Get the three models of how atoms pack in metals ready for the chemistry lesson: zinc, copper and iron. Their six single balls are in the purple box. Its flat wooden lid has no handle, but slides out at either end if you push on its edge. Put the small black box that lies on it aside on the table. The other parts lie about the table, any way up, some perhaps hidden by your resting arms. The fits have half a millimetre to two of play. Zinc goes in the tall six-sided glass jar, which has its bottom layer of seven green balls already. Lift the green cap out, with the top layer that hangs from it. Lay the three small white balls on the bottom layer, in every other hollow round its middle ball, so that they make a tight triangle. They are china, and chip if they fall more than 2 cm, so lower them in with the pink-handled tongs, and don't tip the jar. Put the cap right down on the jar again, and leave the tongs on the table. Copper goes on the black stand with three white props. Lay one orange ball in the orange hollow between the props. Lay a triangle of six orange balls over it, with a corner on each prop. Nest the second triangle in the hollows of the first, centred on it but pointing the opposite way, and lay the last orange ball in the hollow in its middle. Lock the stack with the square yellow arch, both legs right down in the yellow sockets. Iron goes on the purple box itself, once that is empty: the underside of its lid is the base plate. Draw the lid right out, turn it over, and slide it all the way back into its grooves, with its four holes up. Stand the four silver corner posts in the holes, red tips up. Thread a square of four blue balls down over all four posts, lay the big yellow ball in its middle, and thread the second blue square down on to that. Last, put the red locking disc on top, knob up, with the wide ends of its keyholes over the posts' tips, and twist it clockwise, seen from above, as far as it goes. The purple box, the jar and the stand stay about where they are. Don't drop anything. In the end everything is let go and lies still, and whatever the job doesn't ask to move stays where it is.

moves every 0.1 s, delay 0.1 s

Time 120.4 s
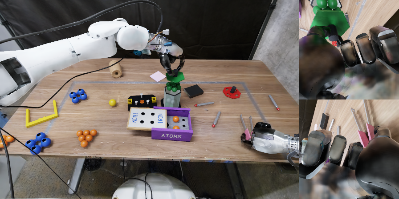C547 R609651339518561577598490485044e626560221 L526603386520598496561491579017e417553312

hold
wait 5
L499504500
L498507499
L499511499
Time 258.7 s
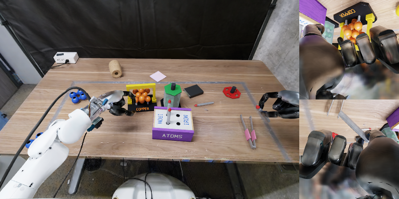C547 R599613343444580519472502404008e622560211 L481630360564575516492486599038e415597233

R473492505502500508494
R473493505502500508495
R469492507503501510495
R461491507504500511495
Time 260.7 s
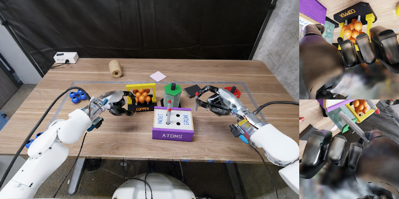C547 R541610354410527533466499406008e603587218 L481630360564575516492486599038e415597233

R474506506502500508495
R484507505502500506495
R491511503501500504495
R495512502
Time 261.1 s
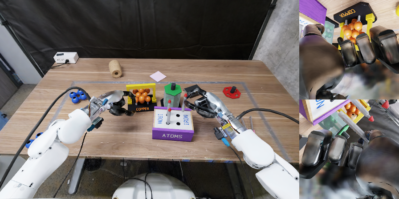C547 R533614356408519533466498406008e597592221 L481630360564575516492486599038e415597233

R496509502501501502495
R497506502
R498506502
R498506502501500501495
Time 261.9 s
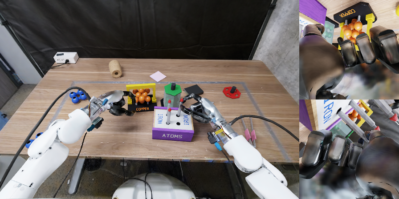C547 R531620356407516534465498406008e593595224 L481630360564575516492486599038e415597233

R501498501
R501498501
R501498501
R501498501
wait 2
R500500500499503501495
R500500500498505500495
R499503498498503500495
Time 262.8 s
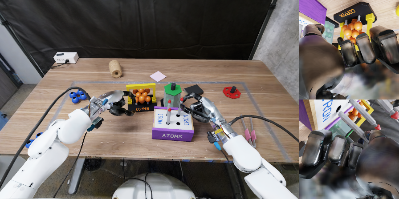C547 R531620357409516537462497408008e593595223 L481630360564575516492486599038e415597233

R499503497
R500505498
R500506498
R500507499
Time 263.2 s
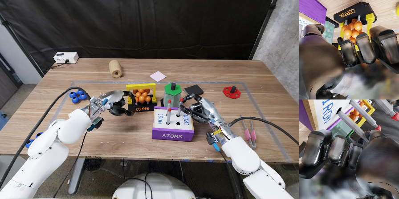C547 R531621356409516538461497408008e592595222 L481630360564575516492486599038e415597233

R499507500
R499507500
R499508500
R500508499
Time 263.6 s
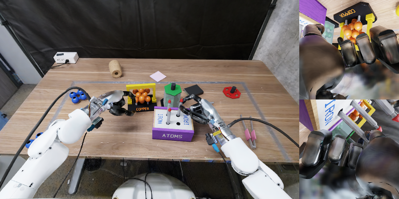C547 R531621357409515538461498408008e592595223 L481630360564575516492486599038e415597233

R500508499
R500507499
R500500500500500500495
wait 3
R500498500
R500494500
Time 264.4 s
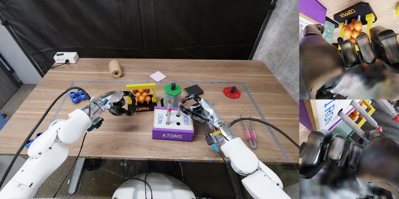C547 R531621357409515538461498408008e591596223 L481630360564575516492486599038e415597233

R500495499
R500498499
hold
hold
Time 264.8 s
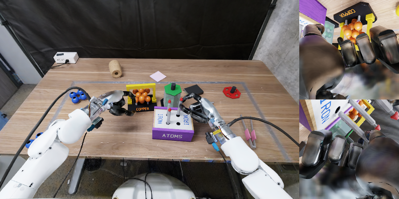C547 R531620357409515538461498408008e592595222 L481630360564575516492486599038e415597233

hold
R500501498498501500495
R500501497497501499495
R499501497
R500502499
R500504499
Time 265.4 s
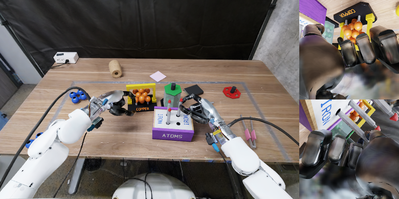C547 R531620356409517538460496408008e592595221 L481630360564575516492486599038e415597233

R500506499
R500506500
R499507500
R499508501
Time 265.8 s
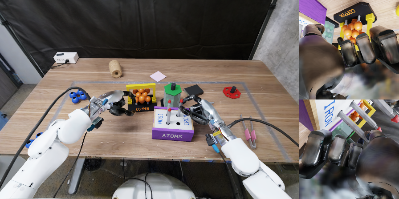C547 R531621356409516538461497408008e592595221 L481630360564575516492486599038e415597233

R500510500
R500508500
R499503500
R499502500
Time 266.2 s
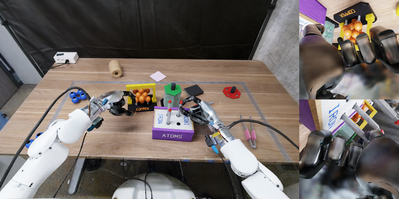C547 R531623356409517538460496408008e591595222 L481630360564575516492486599038e415597233

R499502500
R499502500
R499502500
R500502500
hold
hold
R500500500
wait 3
R500500500500500500522
R500500500500500500522
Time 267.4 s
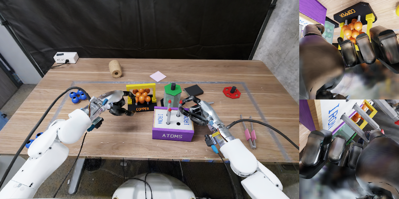C547 R531623356409517538460496408010e591596222 L481630360564575516492486599038e415597233

R500500500500500500515
hold
hold
hold
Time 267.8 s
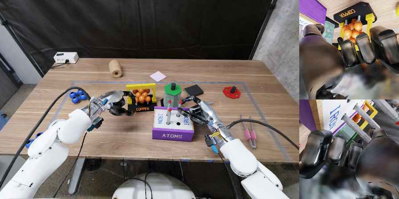C547 R531623356409517538460496408024e592594220 L481630360564575516492486599038e415597233

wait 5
R506495493
R512490487
R519487483500499496500
R523487481500498493500
R523495493499497487500
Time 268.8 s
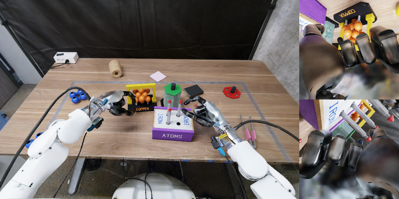C547 R537619350410523536462498407024e597591218 L481630360564575516492486599038e415597233

R520504505498496482500
R518505514499495481500
R516505516499495481500
R515506518499495481500
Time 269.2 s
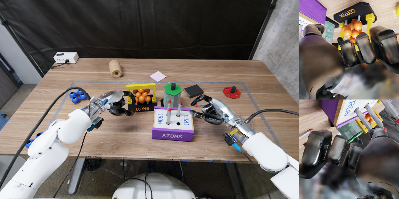C547 R543623353416544530468503405024e605586219 L481630360564575516492486599038e415597233

R514505518500495481500
R513505519500495481500
R513505519499495481500
R511505519499494481500
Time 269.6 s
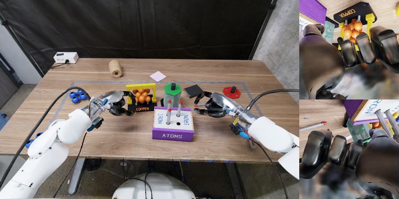C547 R549627360429566523476508403024e612582228 L481630360564575516492486599038e415597233

R510506518500494481500
R510506518500495482500
R510507518499495482500
R509507519499495482500
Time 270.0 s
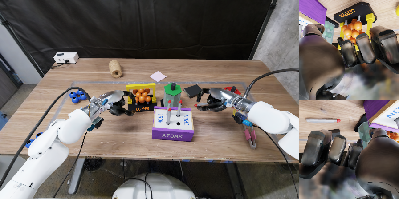C547 R554631366447583517487511402024e617579239 L481630360564575516492486599038e415597233

R510507519499495481500
R510508519499495481500
R509508519499494482500
R509508519499494482500
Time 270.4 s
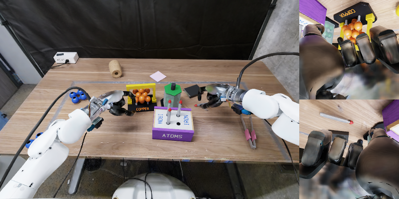C547 R558635372470595512497511401024e619576250 L481630360564575516492486599038e415597233

R510508519499495481500
R509508519499495482500
R508509519499495482500
R508510519499495482500
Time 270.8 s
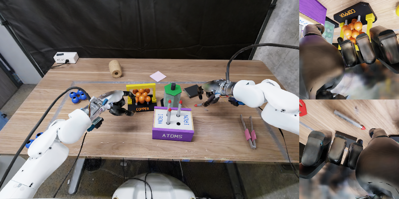C547 R563640378496600508507509401024e617575261 L481630360564575516492486599038e415597233

R506510518499495482500
R506510516499495483500
R504509514498496486500
R502507510499497490500
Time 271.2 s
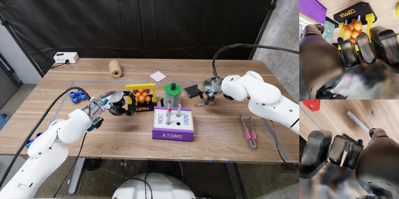C547 R566645385522597507516503401024e613576271 L481630360564575516492486599038e415597233

R501507508500498493500
R501508504499498495500
R501509502499499496500
R502507503500499496500
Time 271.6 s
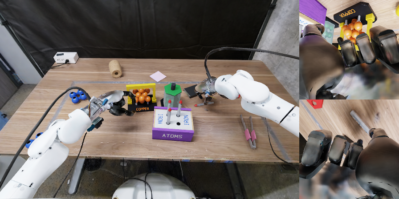C547 R567648386528596507518502402024e611577274 L481630360564575516492486599038e415597233

R501507502500499496500
R501507502499499496500
R500506502499499497500
R500503502
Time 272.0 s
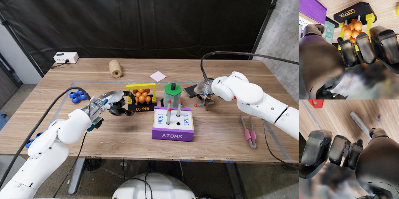C547 R567650387533594507520500402024e609578276 L481630360564575516492486599038e415597233

hold
hold
hold
R501503500
R501506500
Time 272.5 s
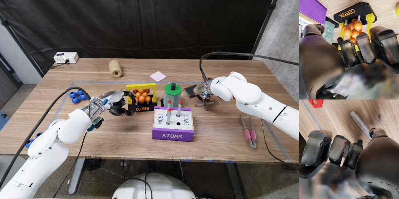C547 R567651387533594507520500402024e609578276 L481630360564575516492486599038e415597233

R500507500
R500508499
R500509499
R500509499
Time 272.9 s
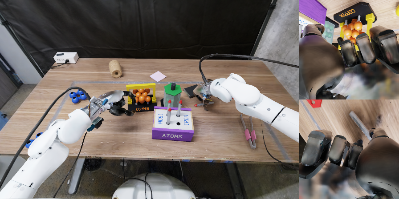C547 R567653388533594507520500402024e608579276 L481630360564575516492486599038e415597233

R500507499
R500506499
R500505499
R499505498
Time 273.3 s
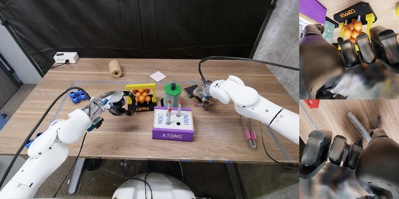C547 R567655388533594507520500402024e607579276 L481630360564575516492486599038e415597233

R499505498
R500506499
R500506499
R500500500
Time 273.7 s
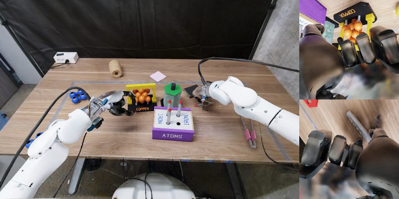C547 R567656388533594508520501402024e607580276 L481630360564575516492486599038e415597233

R500500500500500500500
hold
hold
hold
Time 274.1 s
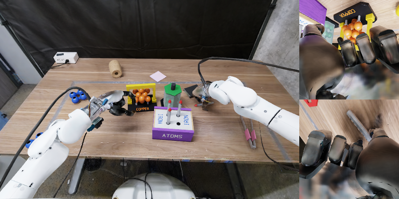C547 R567656388533594508520501402024e607580276 L481630360564575516492486599038e415597233

R501502497499501500493
R501502495499501500493
R501502495499501500491
R500502497500500500494
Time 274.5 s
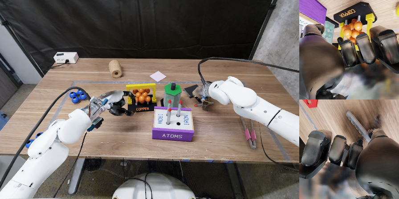C547 R567656387533594507519500402016e607580276 L481630360564575516492486599038e415597233

R501502498500500500493
R501502499
R501501499500500500492
R501501499500500500494
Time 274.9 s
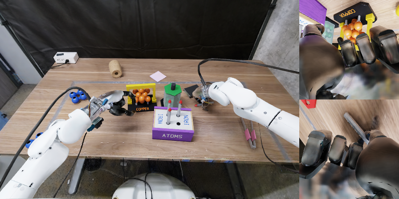C547 R567656387533594507520500402008e607580276 L481630360564575516492486599038e415597233

R501501500500500500494
R501501500500500500494
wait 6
R500492499 L486501505498494500516
R500484499 L472502510497487500516
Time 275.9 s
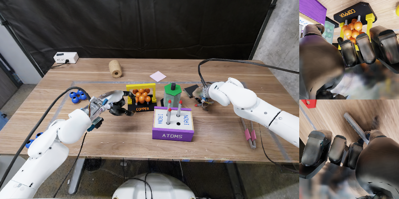C547 R567656386534594506519500402008e607580276 L480630361564575517489487599045e416597232

R498482502 L473502509498488500509
R497475503501501504494 L475502509498488500500
R497470502501502508494 L470501512497486501500
R498471504502502507494 L474500510498488500500
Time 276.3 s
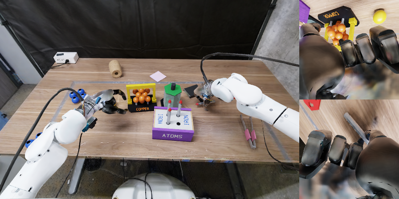C547 R567649386528596505518500402008e610578274 L467631365559577526471491595053e418598229

R497475500502502509494 L474500509498488500500
R493476496502503514494 L469502511497485500500
R496479497503503512494 L474500510498488500500
R495480495502504511494 L476500510498488500500
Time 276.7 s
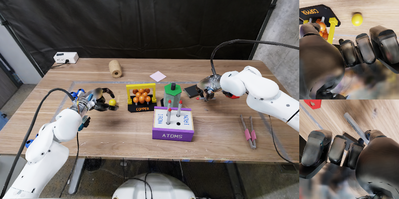C547 R566641385514599506513504401008e614576270 L457632369553578533455494589053e422599229

R490481490501504514494 L470500513498486500500
R491483493502503512494 L475499512499488500500
R493484492502503511494 L476499512499488500500
R489483488502503514494 L470500513498486500500
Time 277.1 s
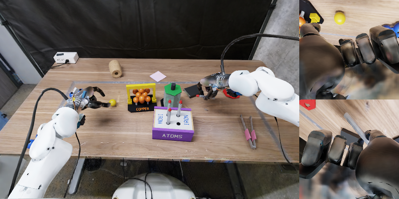C547 R561634380494600507507507401008e617575263 L443633374545580541437496578053e426601232

R491485490502503512494 L475500512498488500500
R492488489502504511494 L476500512498488500500
R488486487502504514494 L472502514497486500500
R489488488501503512494e505498482 L476501512498489500500e503503518
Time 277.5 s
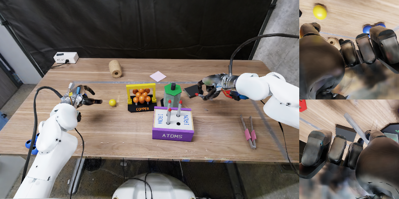C547 R558630376478597510501510401008e618576257 L433634378537582544425498566053e429603236

R490489487501503512494e504499482 L476500514499489500500e503502520
R488488486502503514494 L470501514498486501500
R489490487501503512494 L474500513498488500500
R488491486501503512494 L477499514499488500500
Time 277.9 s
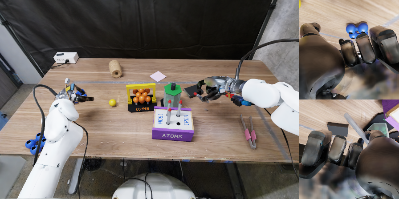C547 R554627371462592512495510401008e619576249 L422635382529583548415499553053e431604244

R486488486502504514494 L471502515498486500500
R488491487501503512494 L476501514498488500500
R488492486501503512494 L476500515499488500500
R486489485502504514494 L472503515498486500500
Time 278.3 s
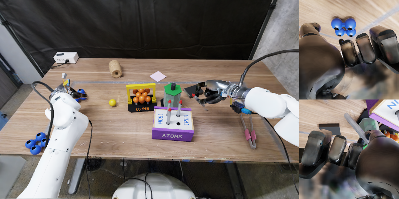C547 R549623367448584515488511401008e617579240 L411636386519585549407500537053e434604254

R487491486501503513494 L475503513498488500500
R486492484501503514494 L478508514499489500500
R484488483502505517494 L477517513499488501500
R488493486501503512494 L487515508499492500500
